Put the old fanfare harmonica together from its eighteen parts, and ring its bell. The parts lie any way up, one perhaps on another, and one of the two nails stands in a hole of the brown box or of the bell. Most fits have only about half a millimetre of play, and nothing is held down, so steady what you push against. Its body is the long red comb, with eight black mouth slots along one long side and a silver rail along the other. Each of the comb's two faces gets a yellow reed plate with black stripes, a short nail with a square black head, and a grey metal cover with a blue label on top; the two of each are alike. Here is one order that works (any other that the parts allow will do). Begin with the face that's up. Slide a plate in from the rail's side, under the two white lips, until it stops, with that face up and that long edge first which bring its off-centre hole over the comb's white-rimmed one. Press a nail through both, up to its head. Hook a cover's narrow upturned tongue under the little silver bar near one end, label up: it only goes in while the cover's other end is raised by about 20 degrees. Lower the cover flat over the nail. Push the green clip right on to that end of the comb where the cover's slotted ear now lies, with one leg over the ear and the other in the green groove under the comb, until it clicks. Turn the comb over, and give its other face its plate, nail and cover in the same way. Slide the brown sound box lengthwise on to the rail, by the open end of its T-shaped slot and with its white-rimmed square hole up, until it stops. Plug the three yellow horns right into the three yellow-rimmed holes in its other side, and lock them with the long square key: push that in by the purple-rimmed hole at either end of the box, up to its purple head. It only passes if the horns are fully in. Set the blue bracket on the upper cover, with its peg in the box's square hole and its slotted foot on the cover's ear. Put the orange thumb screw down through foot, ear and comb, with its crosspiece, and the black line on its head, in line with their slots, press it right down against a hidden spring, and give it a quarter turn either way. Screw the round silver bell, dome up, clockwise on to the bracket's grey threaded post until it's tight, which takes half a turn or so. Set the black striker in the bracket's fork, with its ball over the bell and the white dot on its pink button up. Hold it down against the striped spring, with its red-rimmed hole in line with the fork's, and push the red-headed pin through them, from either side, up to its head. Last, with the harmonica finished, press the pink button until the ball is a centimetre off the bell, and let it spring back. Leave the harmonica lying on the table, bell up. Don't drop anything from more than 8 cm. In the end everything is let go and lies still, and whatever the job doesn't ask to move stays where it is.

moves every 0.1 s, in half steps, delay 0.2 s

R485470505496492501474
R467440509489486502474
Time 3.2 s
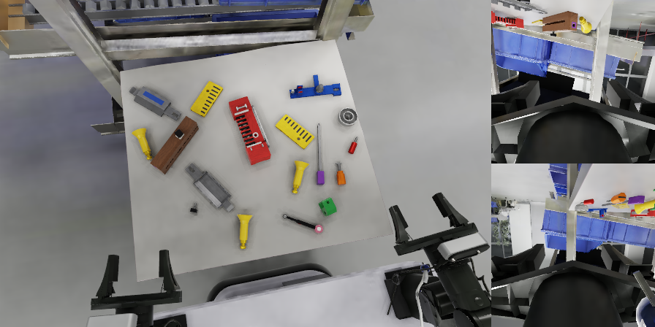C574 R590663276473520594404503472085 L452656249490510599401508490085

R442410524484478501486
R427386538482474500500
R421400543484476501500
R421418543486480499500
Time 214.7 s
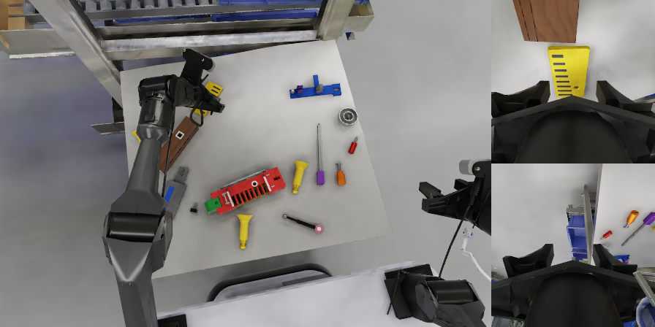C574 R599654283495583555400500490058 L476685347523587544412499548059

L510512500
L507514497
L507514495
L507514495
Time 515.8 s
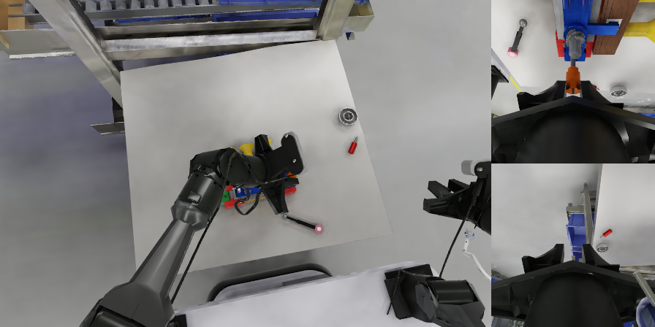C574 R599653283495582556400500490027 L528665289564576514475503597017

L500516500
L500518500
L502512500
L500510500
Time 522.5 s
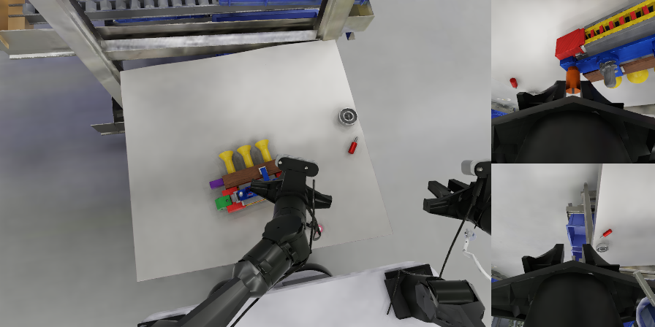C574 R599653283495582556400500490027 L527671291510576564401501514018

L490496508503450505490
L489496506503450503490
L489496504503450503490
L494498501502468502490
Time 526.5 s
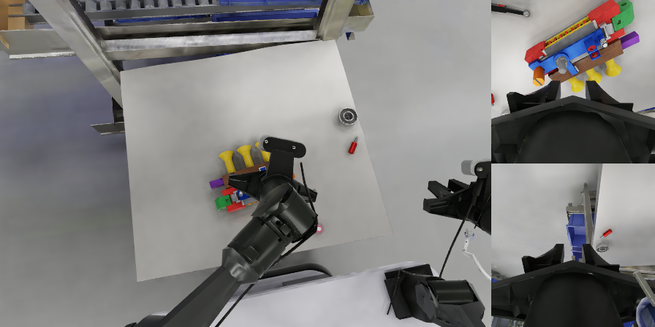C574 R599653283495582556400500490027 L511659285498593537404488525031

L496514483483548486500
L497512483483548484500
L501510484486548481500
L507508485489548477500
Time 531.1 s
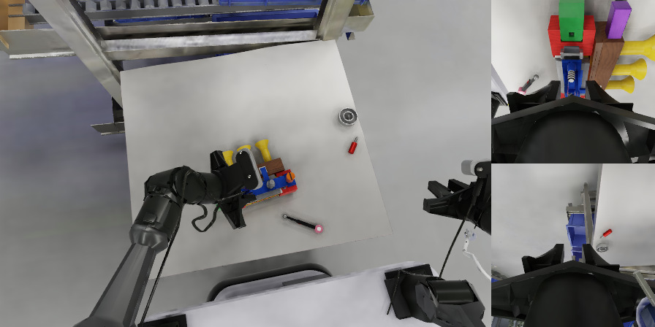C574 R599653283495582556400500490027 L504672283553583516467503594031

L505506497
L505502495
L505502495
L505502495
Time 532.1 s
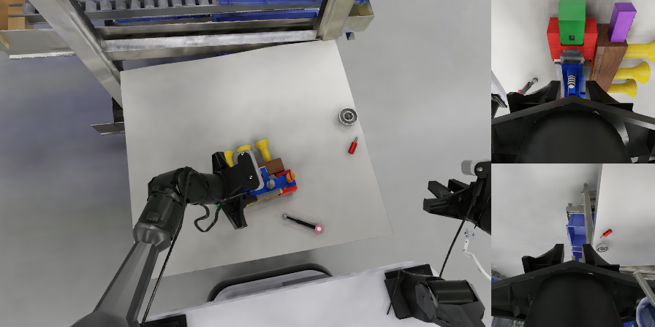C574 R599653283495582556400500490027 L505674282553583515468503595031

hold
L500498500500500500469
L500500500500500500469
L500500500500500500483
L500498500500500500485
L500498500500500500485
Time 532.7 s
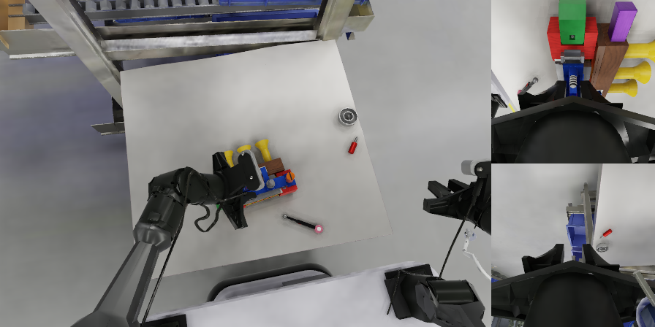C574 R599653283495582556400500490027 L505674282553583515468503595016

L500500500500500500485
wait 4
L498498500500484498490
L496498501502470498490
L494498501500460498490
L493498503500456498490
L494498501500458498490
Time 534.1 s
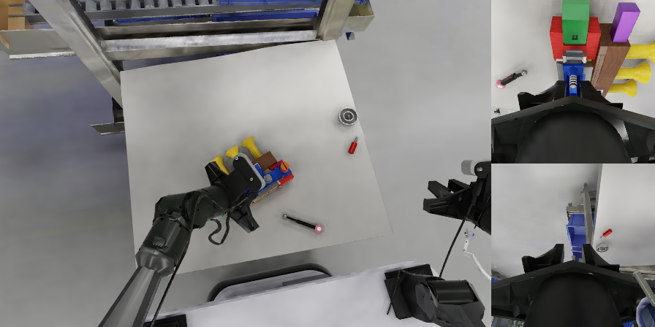C574 R599653283495582556400500490027 L505674282546582533438502579016

L496500499500460498490
L498500500502460498490
L498498502502460498490
L500498502502460500490
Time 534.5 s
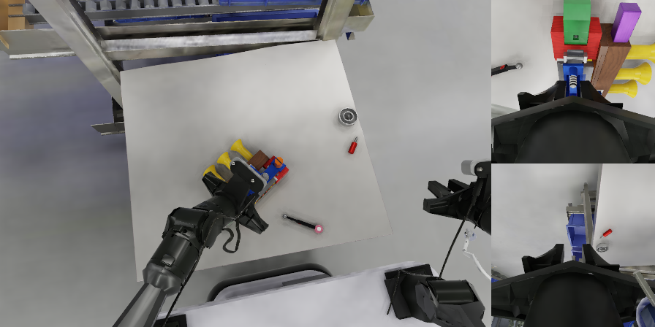C574 R599653283495582556400500490027 L505674281538583542423504563016

L500498502504462501490
L499502504503462503490
L498504508503462503490
L495502505503460503490
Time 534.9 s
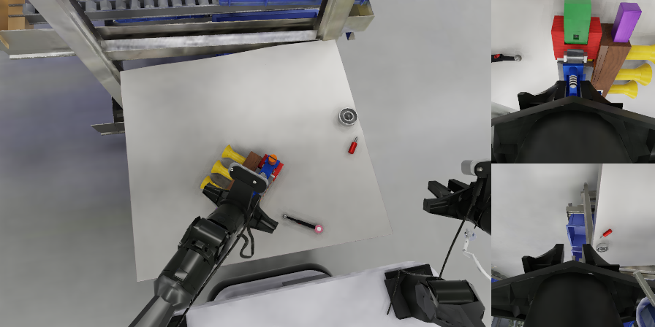C574 R599653283495582556400500490027 L506673280528583548411505545016

L493498503503460503490
L492498507505474505490
L492498510505486507490
L493500513505496507490
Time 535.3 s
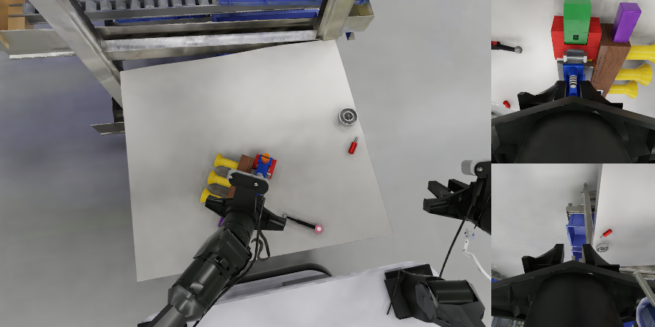C574 R599653283495582556400500490027 L507673278518583552403506524016

L493500515505500507490
L493500515507502508490
L493500515507502508490
L493500513505502507490
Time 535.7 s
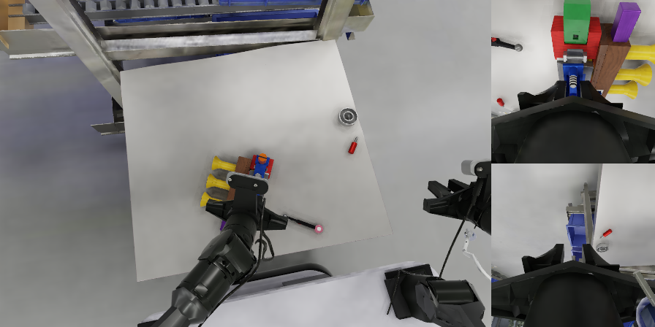C574 R599653283495582556400500490027 L507673278517583552403506522016

L496498511503502505490
L496498509
L496498507
L497498505
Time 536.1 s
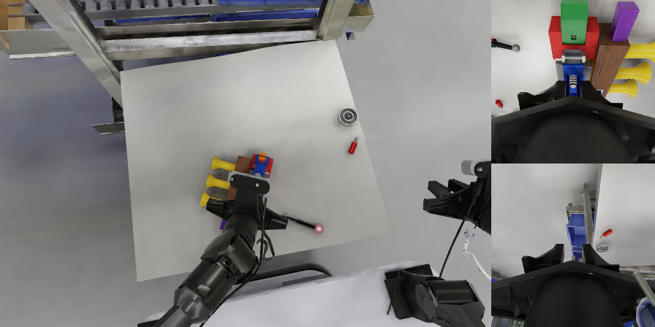C574 R599653283495582556400500490027 L506674279515583553403503523016

L497498505
L499498504
L499498504
hold
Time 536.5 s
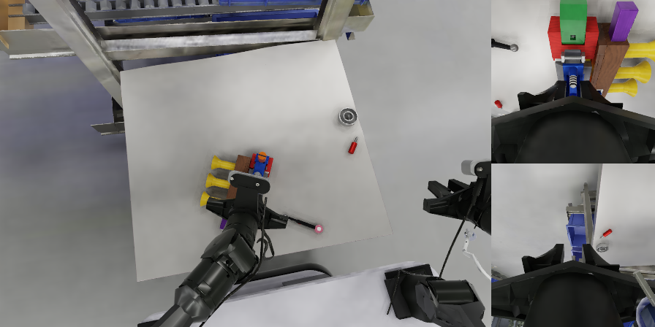C574 R599653283495582556400500490027 L506674279515583553403503523016

hold
hold
hold
L502498500502500498520
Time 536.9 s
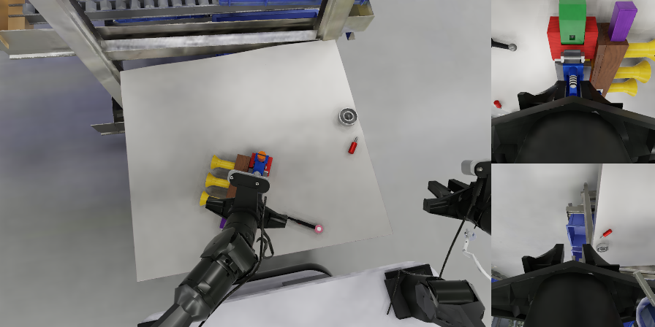C574 R599653283495582556400500490027 L506674279515583553403502523016

L502498500502500498520
L502498500500500500516
L507500495
L507500495
L507498495
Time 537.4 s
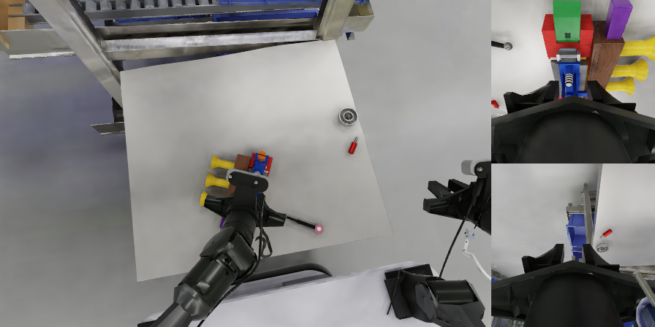C574 R599653283495582556400500490027 L505674280513583554403501523035

L505498495
L505498497
L505498497
L502498498
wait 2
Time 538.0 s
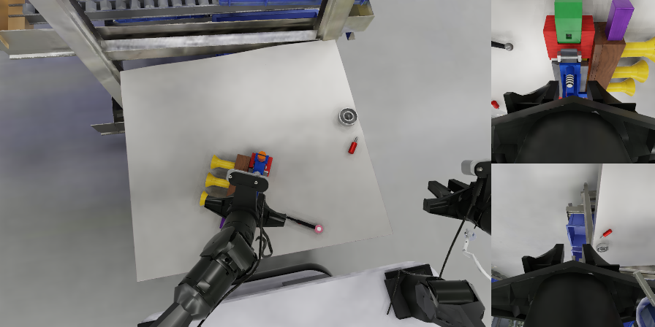C574 R599653283495582556400500490027 L505674280514583554403502523035

hold
R522496523506510493535 L498476491502500498524
R541492546511518486535 L495454485502500498524
R541490548511518486522 L495454485500500500513
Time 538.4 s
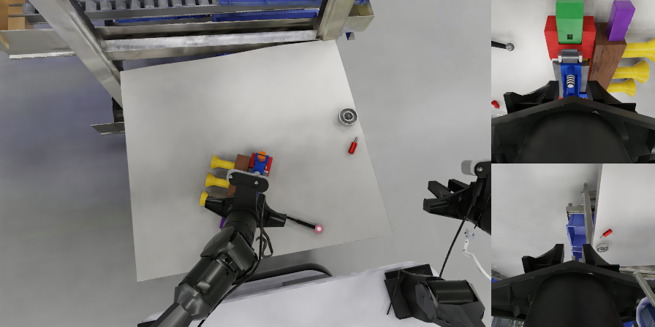C574 R599653283495582556400501491040 L505673280514583554403502522046

R541482558518518483500 L494462489497492493500
R541474568524516483500 L494470489493484486500
R540470570526516483500 L494476491491482484500
R532464578530512484500 L495480493492478482500
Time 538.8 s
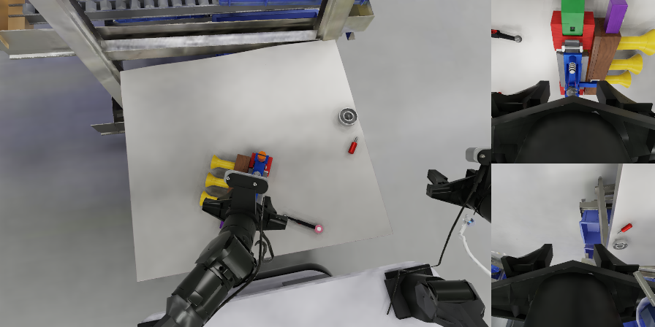C574 R606654291509579560400509502061 L505667277515583553402505520059

R527460585532508482500 L495484497490476479500
R520458588534504483500 L494488499490476479500
R505456591536498485500 L494490499490476478500
R491456592535490487500 L496490499489474477500
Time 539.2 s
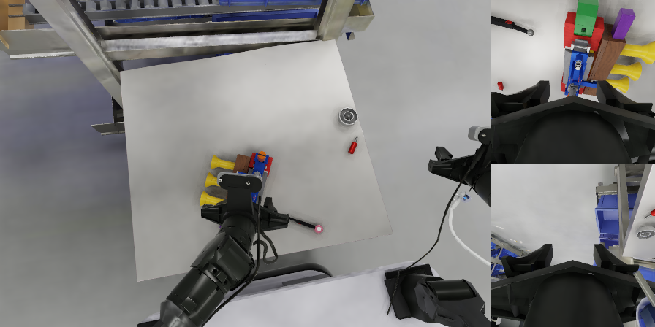C574 R612652304519571568402516511061 L506664276518584551402516508059

R480454592535486487500 L496490499489474477500
R463460586533480491500 L498490500489474477500
R448466581532474495500 L498492500489474477500
R439470573529472498500 L500492502489474477500
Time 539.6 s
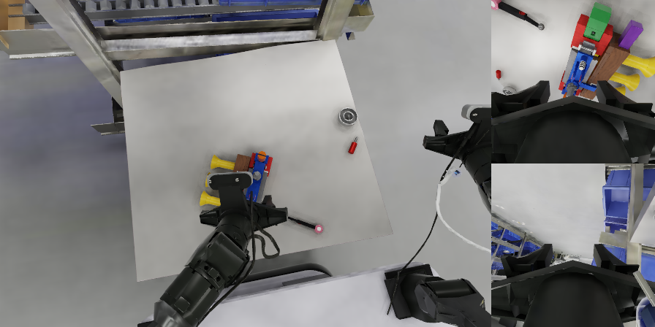C574 R610651318520560578402520509061 L506663275521585548404527495059

R431478563522470501500 L500492502489474477500
R426488552516468503500 L502492502487474477500
R425490543513468505500 L502492500489476477500
R424496531509468506500 L502492500487474477500
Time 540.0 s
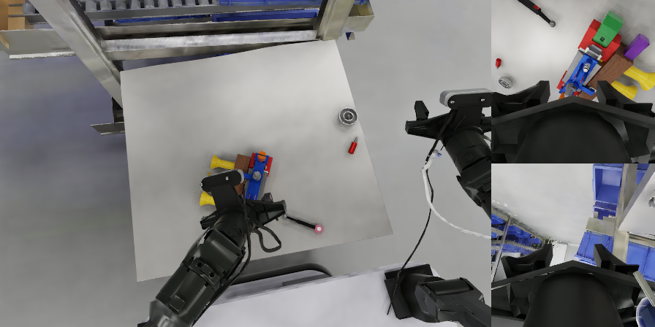C574 R600653329506553584402518496061 L506662275524586545409536480059

R421502524506468509500 L502492500487474477500
R429500518504470509500 L502492502487474477500
R430506510500470508500 L503492503487474477500
R428508503498470510500 L506492501485472474500
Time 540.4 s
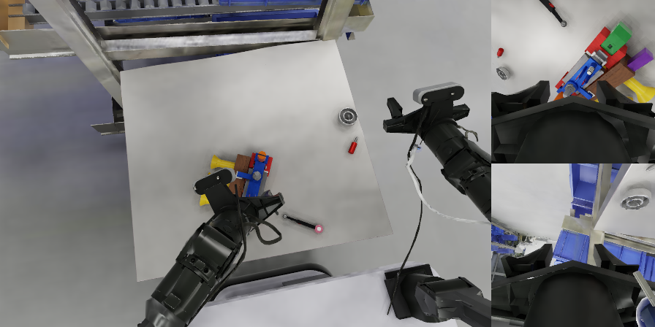C574 R588660333489554583403513479061 L507661274528586543417544466059

R435506498496474509500 L506492501487474477500
R436510493492474509500 L505494503485474476500
R439514489490476508500 L505492503483474474500
R451510490492480507500 L505492503485476476500
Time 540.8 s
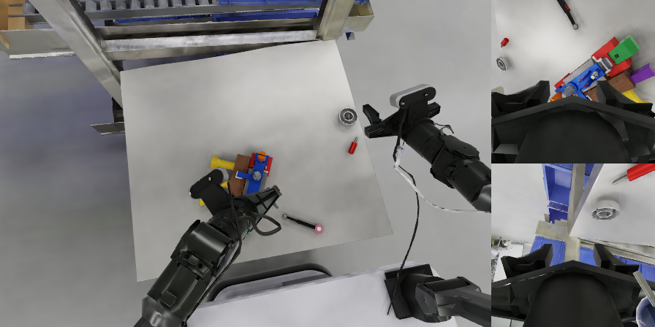C574 R577668333472559576408506462061 L508660274532586541427550452059

R462512498497488505500 L507494504483472474500
R472510506503492505500 L509494504481470473500
R485498511508498502500 L507496504485476476500
R496480511510502502500 L509496504481474475500
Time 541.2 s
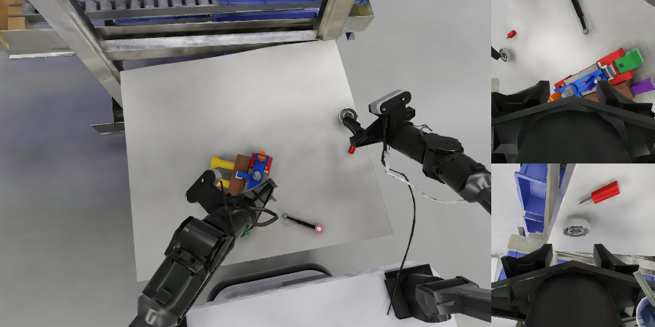C574 R568677330461564566413498450061 L509658274537585539441553440059

R502470509510504500500 L511496506479472473500
R503466505508504500500 L513494507474466468500
R503466505508504500500 L513494507473464466500
R503464505508504502500 L515494507471464465500
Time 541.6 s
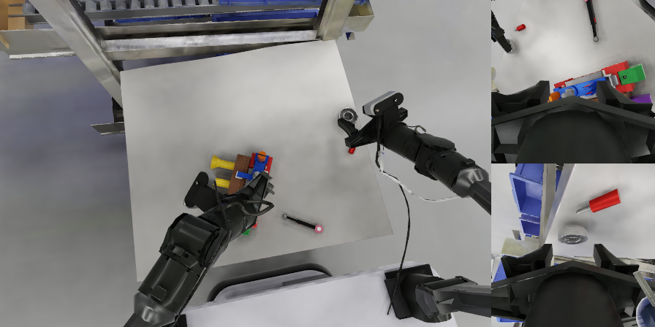C574 R567679331460564565414498449061 L510657275542583537456554428059

R505464507510506502500 L514494509471464465500
R505466507510504500500 L514494509471466465500
R505470505508504500500 L514492509471466465500
R505482503 L516492510469466465500
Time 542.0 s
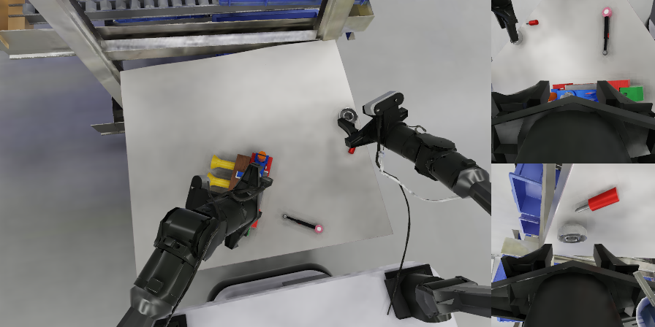C574 R567677331460563567413497450061 L511655276548580535479549416059

R503490503 L516492512467464464500
R502498502 L516492512467464462500
L516490512467466462500
L516490512467466462500
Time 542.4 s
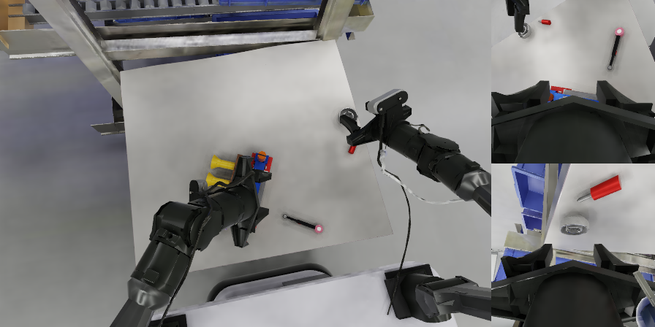C574 R568675332461562568413499451061 L513654278554577533501539408059

L516490514465466462500
L512492509473476472500
L509494504482486480500
L508496500488494487500
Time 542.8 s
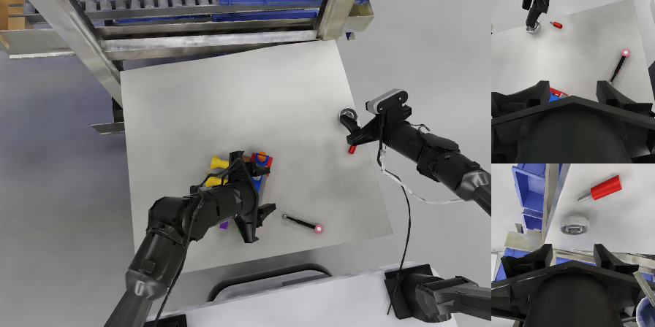C574 R568675332461562568413499451061 L514653281560573533521525406059

L509498498490496490500
L509498498490496490500
L507498497490496490500
L507498497493496492500
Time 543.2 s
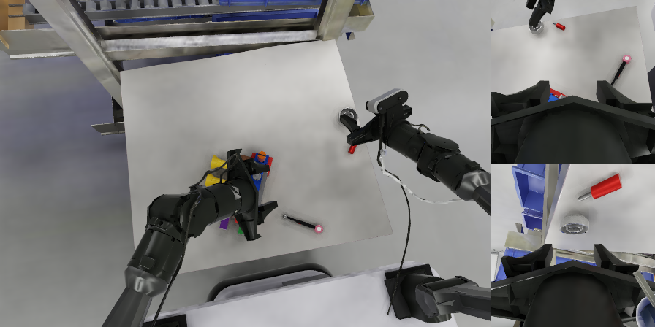C574 R568675332461562569413499451061 L514652281561573532523523405059

L505498497495498495500
hold
hold
hold
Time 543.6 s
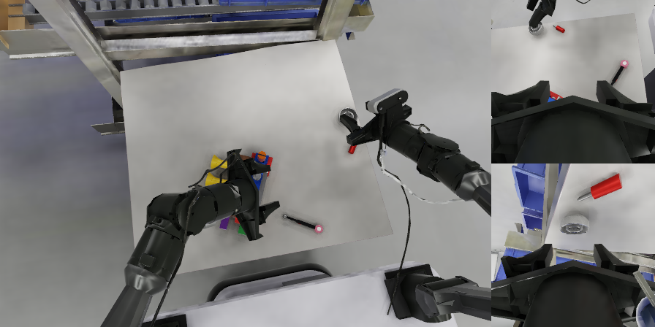C574 R568675332461562569413499451061 L515652281563572531525519405059

hold
R500506500
R500512500
R500518500
R500526498
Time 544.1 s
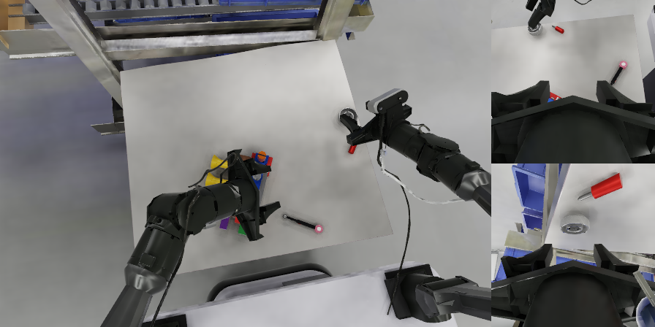C574 R568674332461561569413500451061 L515652281563572531525519405059

R499532494
R498532491
R496524491
R496518491
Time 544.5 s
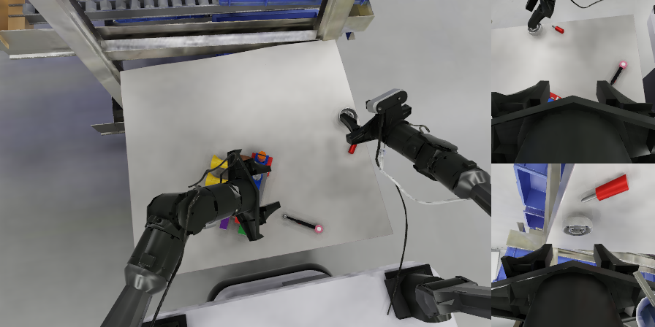C574 R568676333462561570412501452061 L515652280563572531525519405059

R496516491
R494516491
R494514491
R493510492
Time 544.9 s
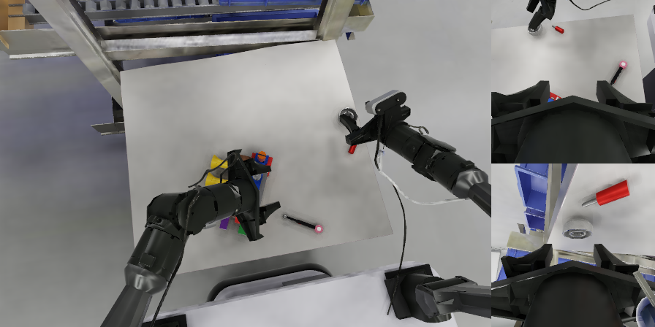C574 R568677333463561570412501452061 L515652280563572531525519405059

R493504496
R494502499
R494500499
hold
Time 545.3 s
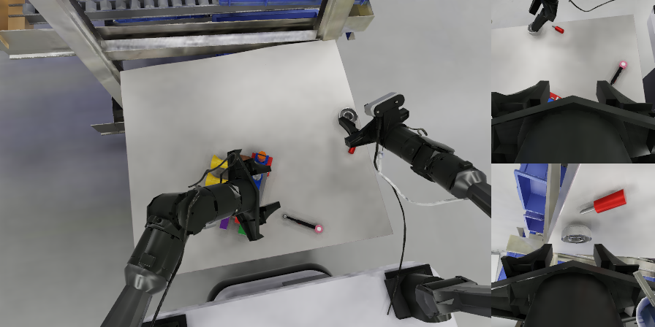C574 R568679332462562569412500452061 L515652280563572531525519405059

hold
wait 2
R496506501502500502500
R491514502
R490518508
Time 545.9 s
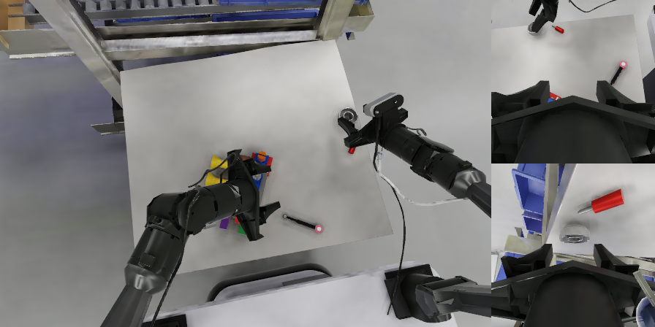C574 R567679332461562568413499451061 L515652280563572531525519405059

R494518511502500502500
R496510509
R496506509
R494506507504498501500
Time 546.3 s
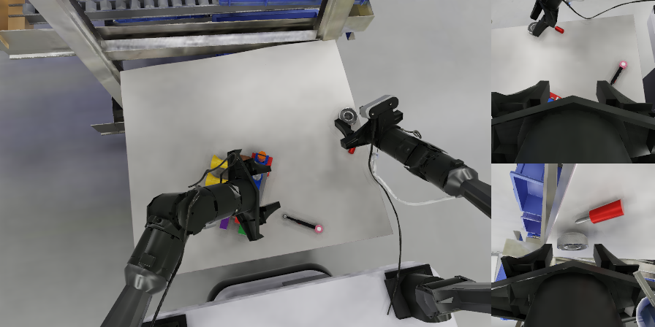C574 R566683332461562568413498451061 L515652280563572531525519405059

R494510507
R496508507502498498500
R497504503
R497498503
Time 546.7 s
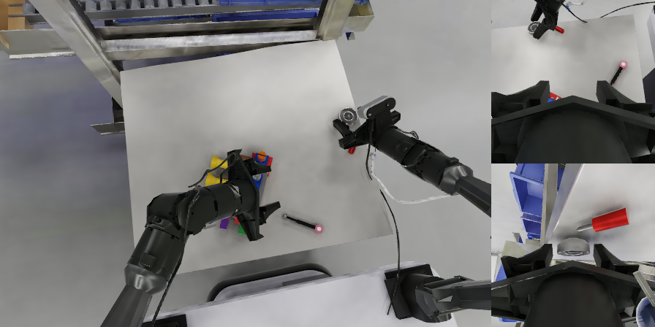C574 R567685333461562568413499451061 L515652280563572531525519405059

R497494503
R497492503
R497492503
R497492503
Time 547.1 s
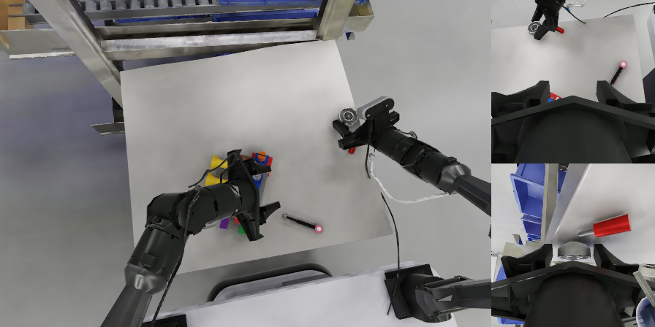C574 R566686333461562568413499451061 L515652280563572531525519405059

R497492503
R497492503
R497492503
R497494503
R497494503
R498494502
R500496502
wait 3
R500498500500500500460
R500500500500500500460
